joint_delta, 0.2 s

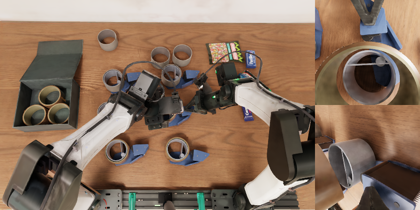R joints 9 108 60 -34 -47 10, 314 -81 64, -2 72 -69, 2 -69 -72, 0. L joints -32 95 57 -25 19 50, 298 6 97, 20 -50 -84, -98 -13 -16, 86. Camera 77 38 777, 33 -1 -94, -1 -100 1

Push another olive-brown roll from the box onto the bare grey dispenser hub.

R502509494491522494501 L500519502498499501482
